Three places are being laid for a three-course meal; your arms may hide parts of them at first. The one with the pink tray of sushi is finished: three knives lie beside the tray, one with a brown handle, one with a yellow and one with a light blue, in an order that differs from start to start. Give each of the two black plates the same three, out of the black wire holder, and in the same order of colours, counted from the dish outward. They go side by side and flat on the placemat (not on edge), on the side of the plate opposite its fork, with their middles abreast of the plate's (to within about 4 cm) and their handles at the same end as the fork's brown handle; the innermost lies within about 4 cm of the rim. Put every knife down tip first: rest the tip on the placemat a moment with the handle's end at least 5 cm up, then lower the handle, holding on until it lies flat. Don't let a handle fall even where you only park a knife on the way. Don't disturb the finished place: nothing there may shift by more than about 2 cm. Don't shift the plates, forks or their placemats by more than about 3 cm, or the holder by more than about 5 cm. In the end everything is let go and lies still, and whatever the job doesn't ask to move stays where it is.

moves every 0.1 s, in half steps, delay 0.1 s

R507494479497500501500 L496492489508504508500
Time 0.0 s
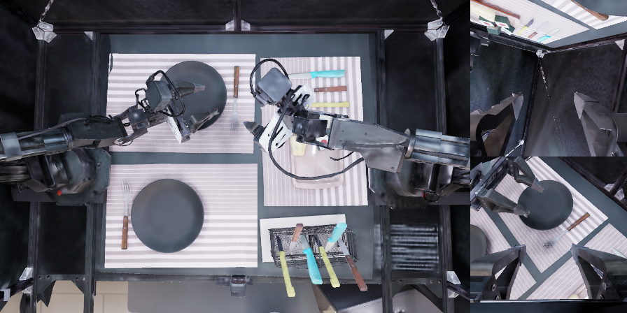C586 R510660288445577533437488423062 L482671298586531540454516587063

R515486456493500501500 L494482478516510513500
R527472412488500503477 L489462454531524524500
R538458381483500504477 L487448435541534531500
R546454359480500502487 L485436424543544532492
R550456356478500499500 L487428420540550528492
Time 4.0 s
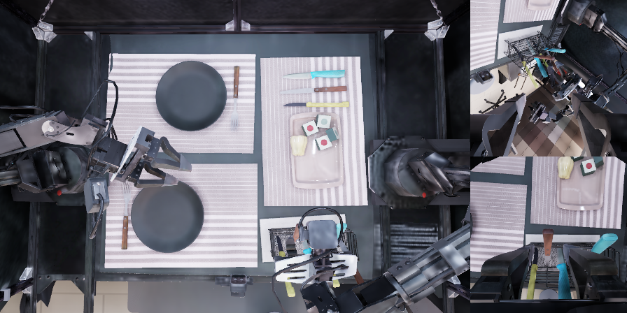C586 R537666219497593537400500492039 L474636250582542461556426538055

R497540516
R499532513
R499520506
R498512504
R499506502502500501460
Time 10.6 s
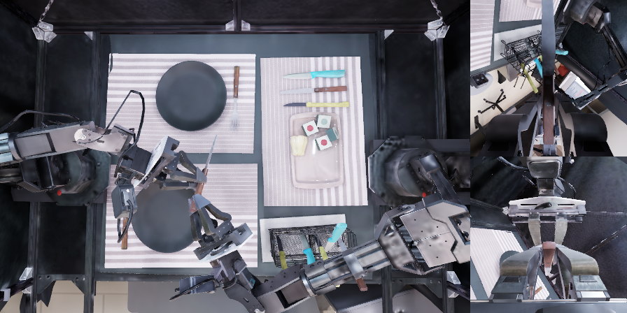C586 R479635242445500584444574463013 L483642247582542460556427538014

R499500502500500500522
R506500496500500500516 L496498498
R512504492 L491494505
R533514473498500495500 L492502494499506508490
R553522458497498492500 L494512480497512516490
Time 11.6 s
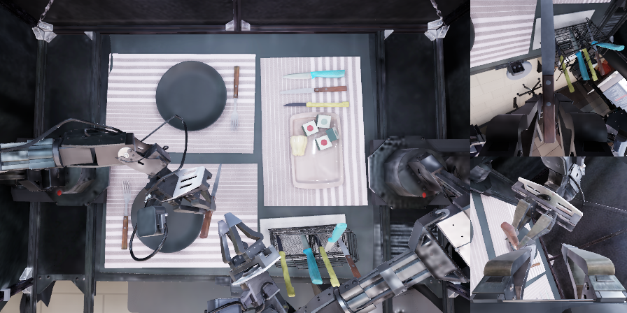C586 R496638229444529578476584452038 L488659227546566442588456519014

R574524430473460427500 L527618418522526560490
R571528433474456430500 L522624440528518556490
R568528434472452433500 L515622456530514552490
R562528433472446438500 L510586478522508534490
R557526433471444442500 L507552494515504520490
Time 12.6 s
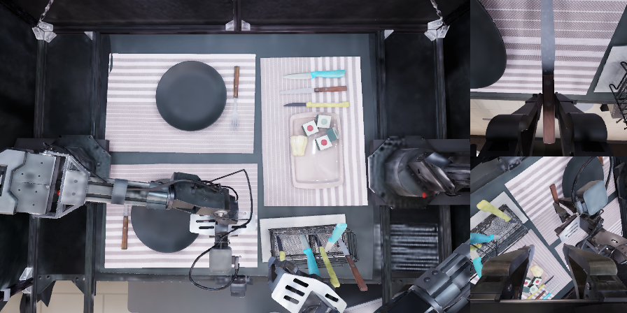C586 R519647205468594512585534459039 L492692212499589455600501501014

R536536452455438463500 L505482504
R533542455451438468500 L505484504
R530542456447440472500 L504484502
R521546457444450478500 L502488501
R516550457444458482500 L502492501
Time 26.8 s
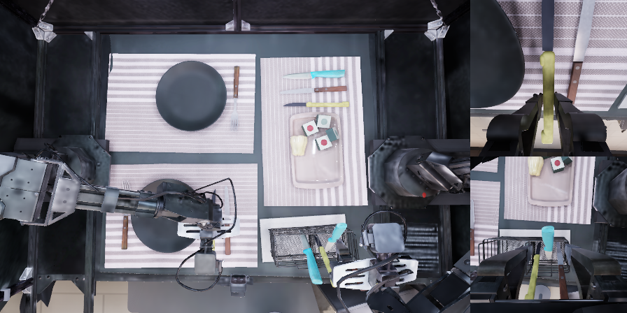C586 R562660217496593536400499492044 L483703210500592461600500500013

R500516496 L503492503
R500516496 L502494501
R501512498
R501508498
R500504500
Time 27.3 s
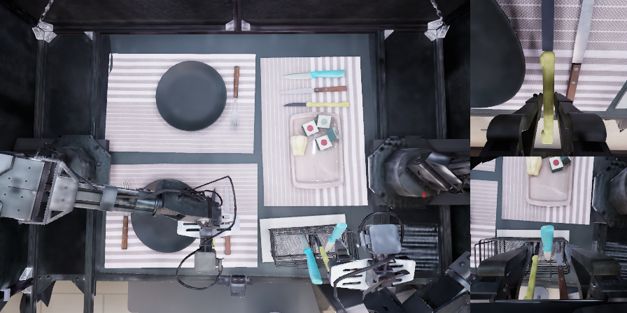C586 R562662216498593537400501492044 L484702211500592460600500500013

hold
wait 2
R498510504 L501506498506500501490
R499518508 L500512496511500500490
R497532516 L501524487522502499490
R495542522 L502536479531502498490
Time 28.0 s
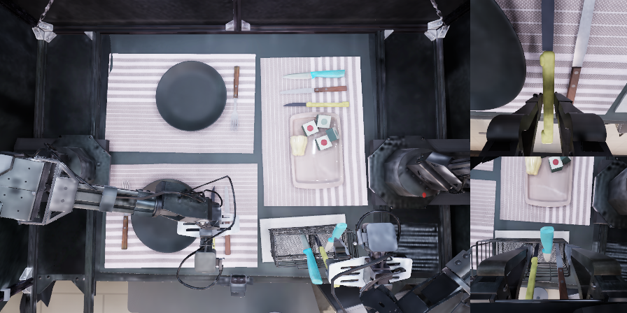C586 R562665217499593537400502492044 L483703212500594466600500502013

R495544522 L503542477534504497490
R496540520501498503500 L505544478534506497490
R496528514 L508538486529504498490
R499518508 L507534488527504499490
R498508506 L509524493520502498490
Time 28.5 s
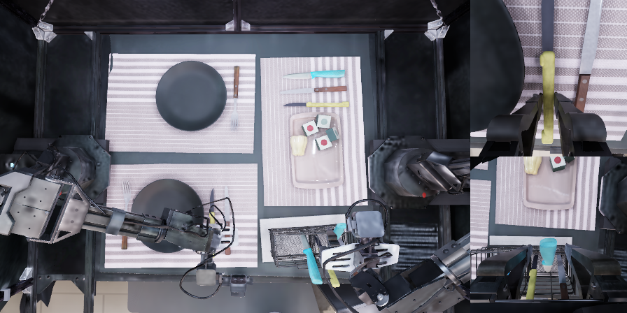C586 R561673221498593537400502491044 L483712208500599489600500501013

R498502504 L508516492514502497490
R499500502500500500460 L507510494508502497490
R499498502500500500460 L509506495
R497494501499500502469 L507504494503502499514
R498490499498500504480 L508504492503502499510
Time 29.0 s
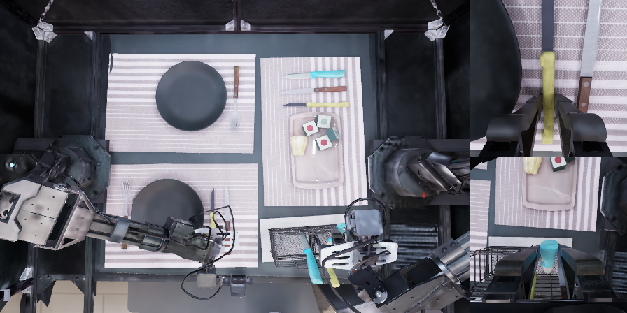C586 R561674221498593537400502491021 L483713208500600495600500500014

R498472506498500504480 L509496493501502498508
R496456509497500503480 L508486492
R494422519 L507464494
R493398525 L507440494500500496500
R496376535499502502490 L507404499484502491500
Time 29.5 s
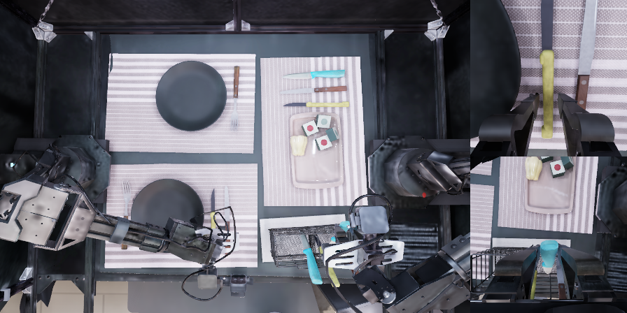C586 R561664224498593537400502491021 L483710208500600496600500500022

R497362538 L505378504468504488500
R490364537502496510490 L500360526452502479516
R485368535504490517490 L492356549441498475516
R455394528516472524490 L488358569443492465526
R430416522528458530490 L482364577448488458518
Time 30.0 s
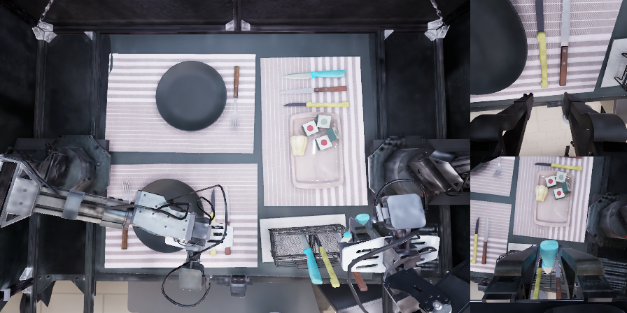C586 R557638233490591540402497483021 L482680214516591462598482500044

R393440515546452524490 L475374583457482453510
R369456506559452519490 L473380588462478451500
R350474505565460511490 L471386597472472449500
R343482504567466505490 L473390602479468447500
R338490506570470500490 L475400603488466447500
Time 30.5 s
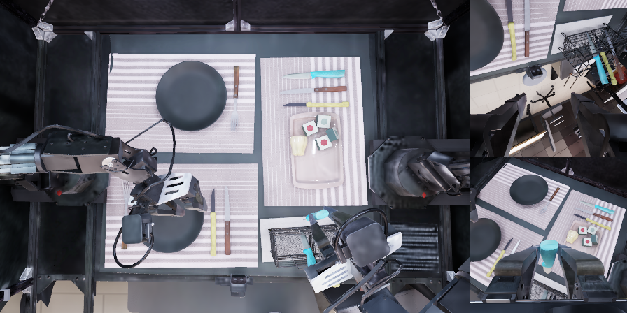C586 R530631236464566566414504449021 L476650235557564448581446522054

R338494512570474495490 L475410603492464448500
R341500516571476492490 L492442575494472463500
R345502516572478490490 L507470549495478476500
R359502517574478486490 L517498516495490491500
R372502519573478482490 L519514502496496500500
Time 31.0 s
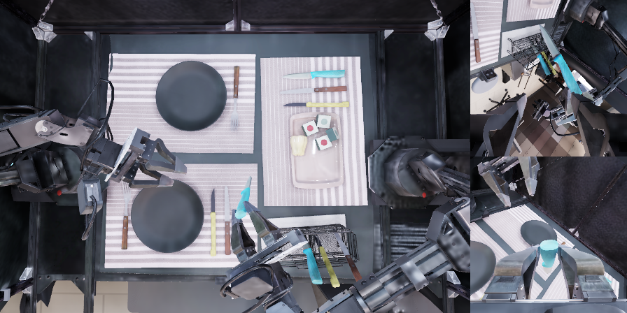C586 R495635239454528584429545446021 L473635250582542461555425536054

R399498517568480479490 L514518497
R420496518562482479490 L512522497498500506500
R451486512541488487490 L510518498498500506500
R473482506523492497490 L508520497498502506500
R491478500510496502490 L507520499498502506500
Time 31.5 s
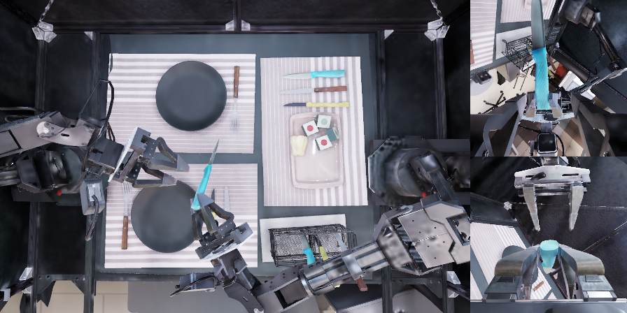C586 R479638242446502584445575463021 L473635250583541462554424537054

R498480499505498504490 L507520499495502507500
R500482500 L505514498496500505500
R502482501 L504508500
R502480501 L503504499
R502484501
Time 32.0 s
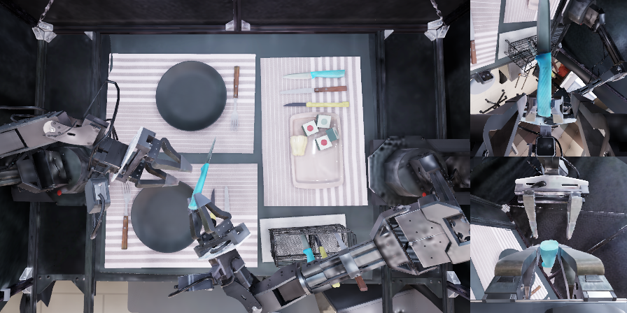C586 R478637242446500584445576465021 L474637250582543461556426538054

R502486501
R502486501
R502488501
R502488501
R502490501
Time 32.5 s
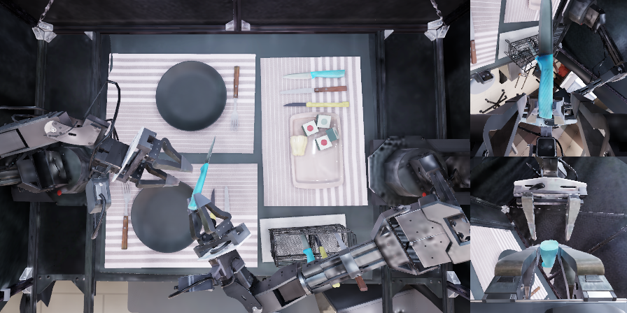C586 R478637242446499584445576465021 L475637250582543461556426538054

R502492501
R500496500
hold
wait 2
L507506499
L515512496500502500500
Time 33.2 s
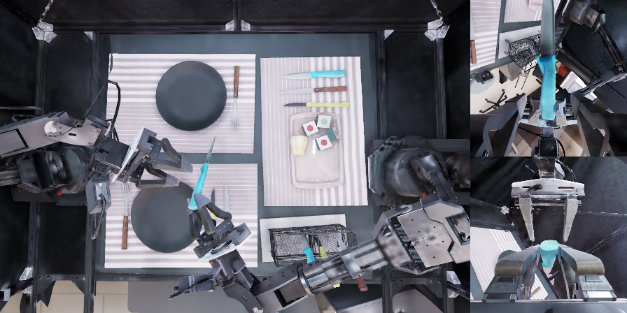C586 R479636242446499584444575464021 L475637250582542461556427538054

L526520490
L536526483500504500500
L534520482
L531512485
L518502493502500496460
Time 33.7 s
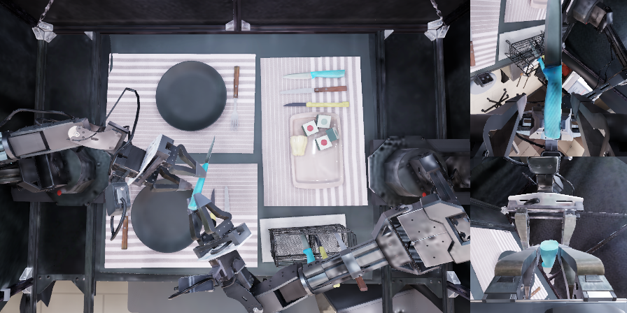C586 R479636242446499584444575464020 L481643247580543459558428537054

L510492498502500496460
L504488500502500496460
L501494498503502499477
R504498502 L499494497503502499482
L499494497503502499482
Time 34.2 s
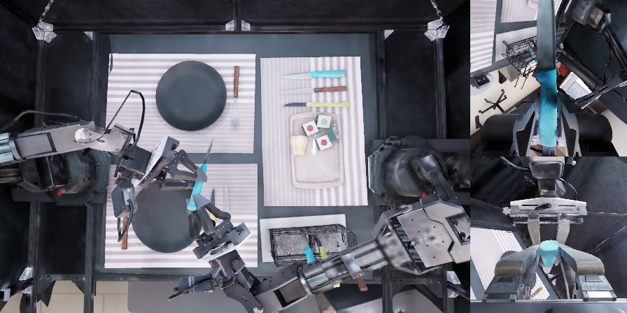C586 R478636242445500583444575463020 L483643247581542460557427538019

L501496498503502499482
L500496496
R502500501500500500519 L500498496
R502502501498500499519
R509504493498500499515 L494494499
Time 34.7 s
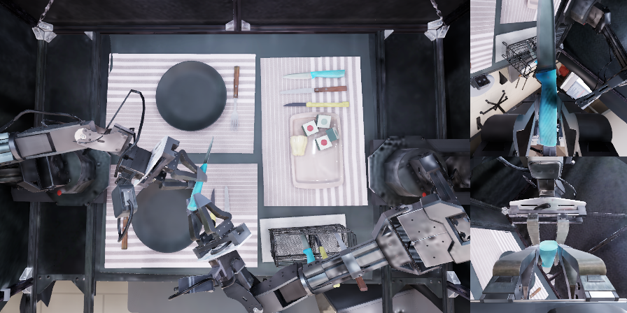C586 R479635242446499584443574465036 L482643246581543459557426536019

R515512487 L492492509
R538520468497496492500 L485490513
R560524452497496488500 L482488516
R585522439490488467492 L492498508496500505490
R600524435486484446492 L504508502496502509490
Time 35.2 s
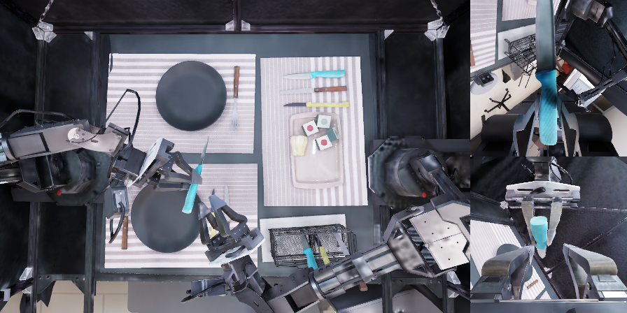C586 R488637238446505584450578463036 L480641246580543458558426534019

R610520439481476433494 L529532464496514524490
R611522439477470427500 L548546434495526537490
R605524443475462428500 L560568406499534548490
R602528440474458430500 L565580400504536552490
R595532441473452432500 L564594403509532554490
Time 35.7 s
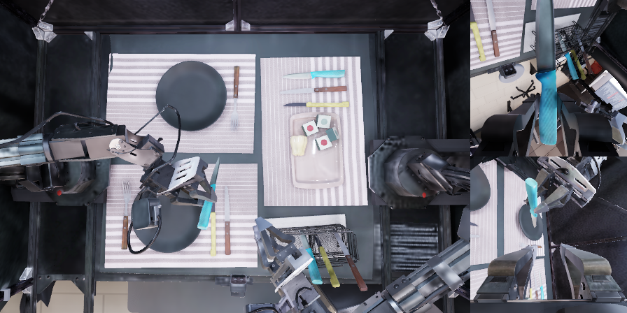C586 R512637228444547568505584446030 L490655232553563444583449522019

R594534440472448433500 L561600409515528555490
R586534442472446438500 L555610424525520552490
R585536441472444440500 L548616434530516550490
R578538440470440443500 L536616452531510544490
R574538440468438447500 L528614471532504538490
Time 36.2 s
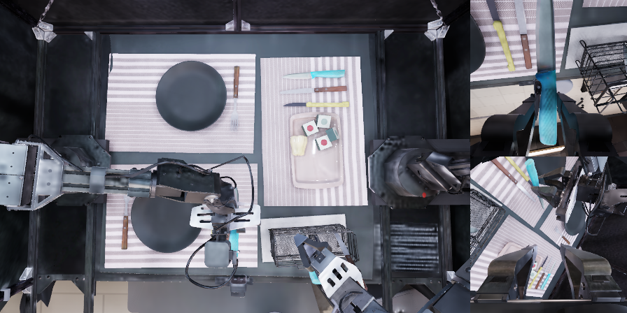C586 R531641218454583533563556446030 L500683213509587452599490501019

R567540446465438450500 L518590488522502520490
R562542448463438454500 L514564497510500507490
R556544450459440458500 L514538504
R553546449454440460500 L515524506
R544548449447444466500 L509516504
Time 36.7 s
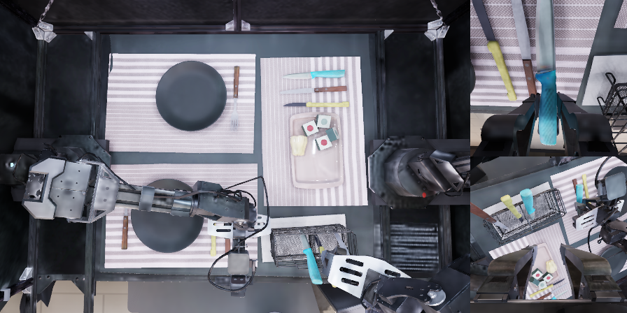C586 R544645210475597495594523473030 L502700211498592461600502499019

R538548449441448470500 L505512504
R526552450436458477500 L503506503
R516554453436466481500 L504498506
R507556453452482486500 L502496505
R500556454468494488500 L502494505
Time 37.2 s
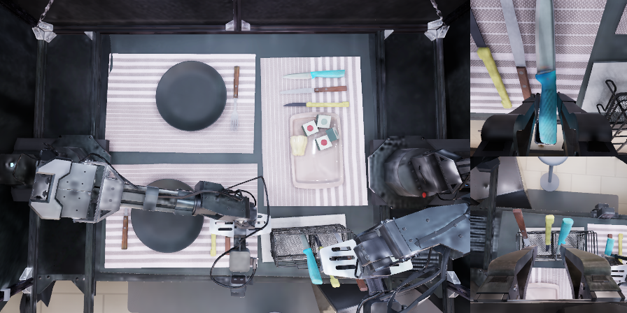C586 R552654202500586449600504507030 L503704211499592461600501500019

R498548460482500490500 L501492507
R496540470491500492500 L501492507
R496528479494500493500 L502492505
R497524481497500492500 L502490505
R498522484497500492500 L502490505
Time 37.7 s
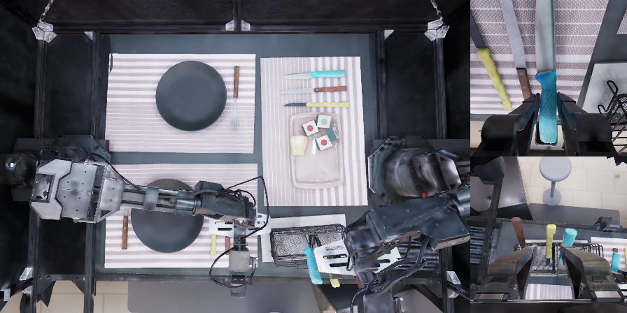C586 R552657198501582443600503508030 L502705211499592461600501500019

R496520483497500492500 L504490506
R496520483497500492500 L505488504
R496520483496500494500 L506490502
R498514488 L503494499
R499508493
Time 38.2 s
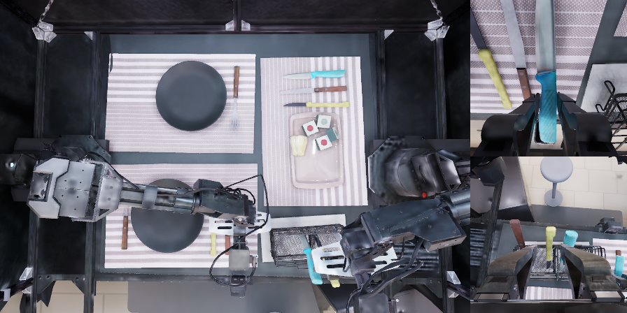C586 R552659197503582442600501508030 L502704212500592461600500500019

R499504497
hold
hold
hold
R501510494 L501504498506500501490
R501516487 L501510494513500499490
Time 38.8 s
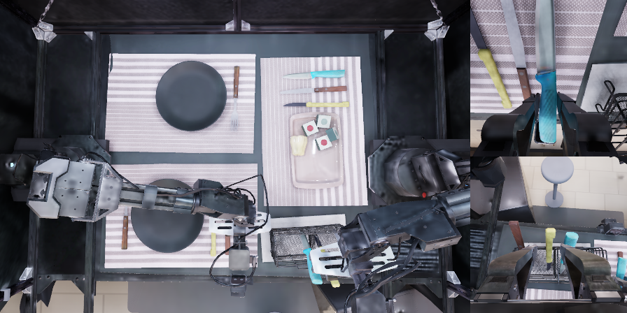C586 R552660196504581442600501507030 L503704212500592461600500500019

R502530479 L501524487524500500490
R501538472 L500536480533502499490
R502540470 L499546478535504500490
R503536473 L499550482537504501490
R502526481 L500544491530502500490
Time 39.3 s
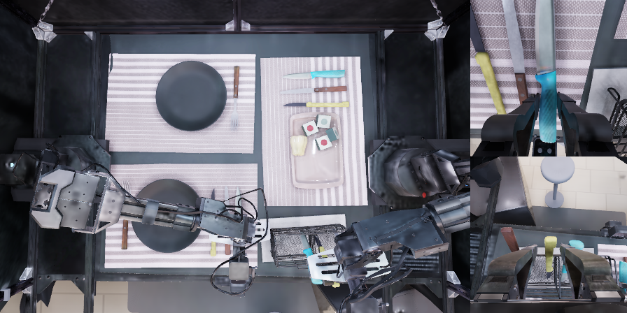C586 R552668191504581442600501508030 L503709210501598482600499500019

R501518487 L501536494524500500490
R500508496 L500528496517500501490
L499524497512500503490
R500500500500500500470 L500518496506502501514
R500498500500500500470 L500514496504500502510
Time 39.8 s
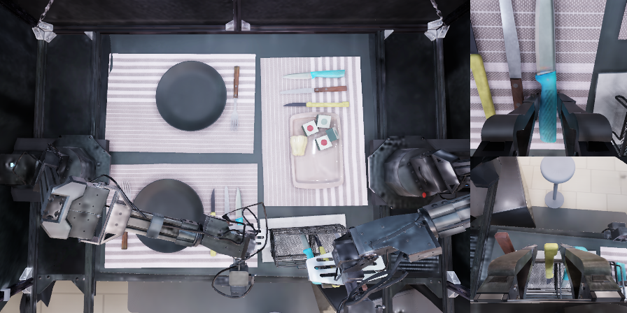C586 R552670189504581442600501507016 L503713209501600494600499500020

R500494500500500500484 L500510496502500501507
R500488500499500502489 L500506496
R498466499495500502489 L500490496
R497446501492500503489 L502476496501500498500
R495408502483502504490 L502452496503496497500
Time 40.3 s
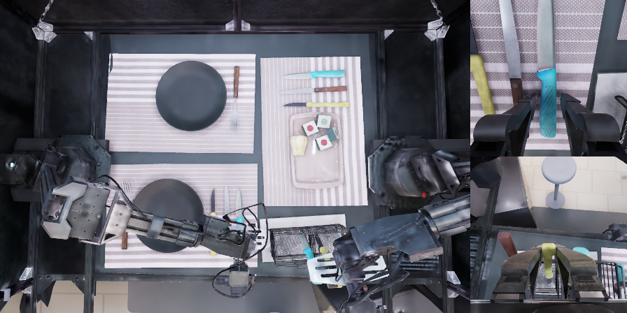C586 R553668189505581441600500509011 L502712210500600494600500500028

R491382505480504502490 L503428497505492493500
R490358509475504502490 L503420499513474486500
R494348508473504501490 L503424499520456478500
R492348514472508503490 L498430499522444468526
R488350517472510505490 L491440505524440465526
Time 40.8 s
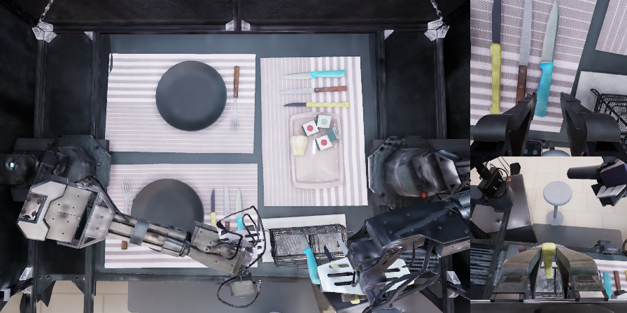C586 R553641190505569428600501508011 L503696211512599506596487526038

R465372541468530512490 L487442516520438459515
R443396560467550516490 L484444521515438454500
R418426589470566513490 L481442524509440449500
R403456604471572507490 L478440530505442448500
R393482617473572501490 L474440535498446445500
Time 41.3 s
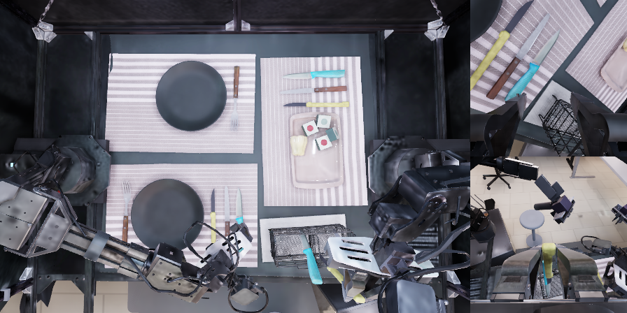C586 R540621204472551419596507472011 L499681216537589527559455567053

R389492620473568497490 L471438537495448441500
R387500621475562493490 L466438542489452441500
R385508620475556491490 L466438544485458439500
R384514617475550491490 L460438546479464438500
R381512618476548494490 L458440552472466438500
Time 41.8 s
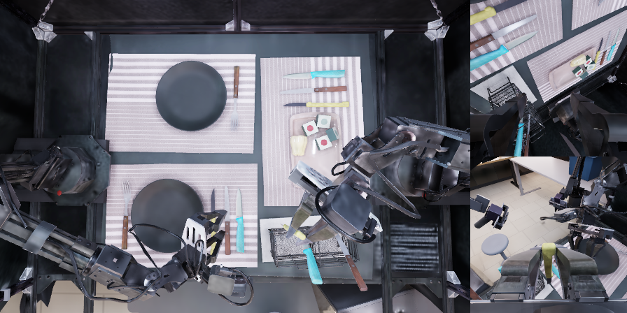C586 R516624229440540430574494433011 L490665226562570537502452587053

R380514616476546496490 L455440553468470438500
R377516612475544498490 L453444554465474439500
R375520603473542497490 L451446553462480442500
R373526596473540497490 L450448555462484442500
R392522569475534498490 L449450556459486443500
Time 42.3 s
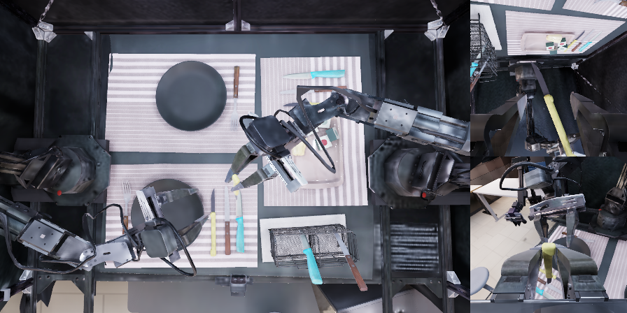C586 R492631249424533444552477417011 L479650238581548535467489594053

R411518549478528499490 L449454558458488447500
R447502527487518501490 L465468555464490456500
R476488509494508504490 L484480547474492465500
R491478500 L507502529490496483500
R496478500 L523516517
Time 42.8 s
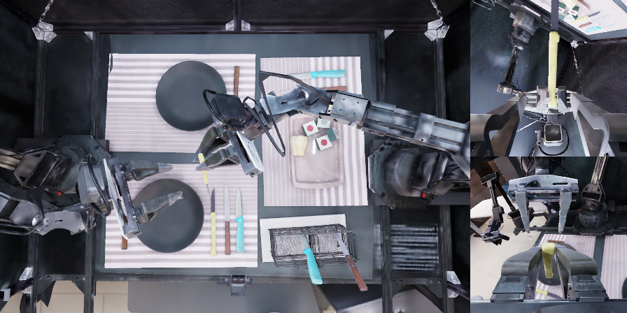C586 R478638257417529453537465414011 L469638251592523531462537585053

R497478501 L523524503506502502500
R497476501 L518528499507502505500
R500480500 L513528495508502508500
R500484500 L511530496509500508500
R502490501 L511528496509500508500
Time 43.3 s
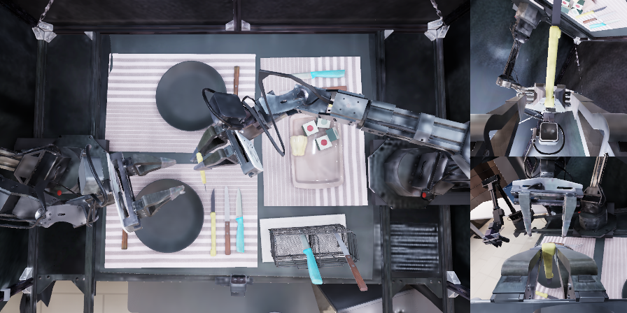C586 R477636257416528453537466414011 L471637252593521530463539584053

R503492499 L511528496509500508500
R503494499 L509522495507502505500
R503494499 L504512495
L503506499
hold
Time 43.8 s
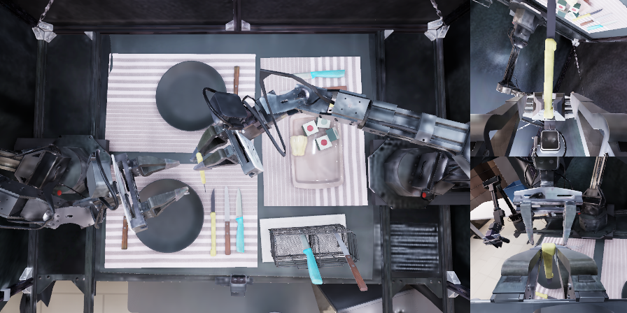C586 R478635257416528453538466414011 L472640251592523531463534586053

hold
hold
hold
L509502504499500502500
L519502506
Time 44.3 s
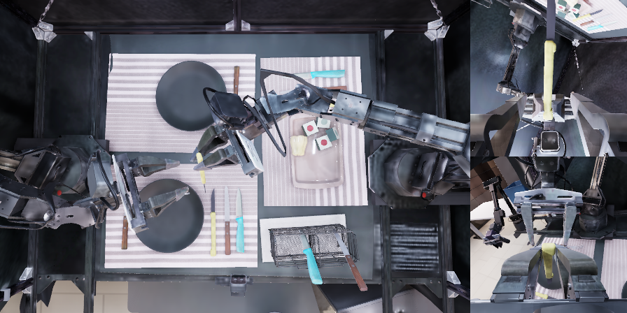C586 R478635257416528453538467414011 L472641252592524531463534586053

L536504511498500504500
L548498514
L548494514
L542492509
L527486503499502497460
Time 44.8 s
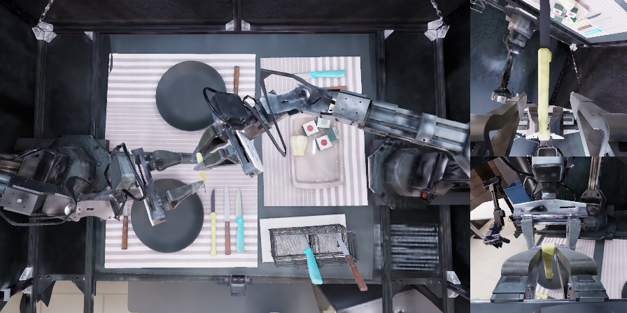C586 R478635257416528453538467414011 L480645255591527531461533586053

L515484500499502497460
L510482498497500497460
L507480499498500495479
R500502496 L504484502500498496488
R500500496 L504484502499500497488
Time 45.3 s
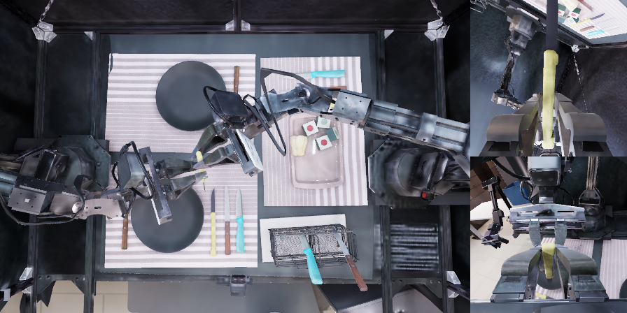C586 R478635258416528453537467413011 L482645255592527530462533586013

L503484503499498497488
L504486502
R499500497500500500522 L503486503
R499504497501500498522 L501488503
R507506503499500497517 L496490500
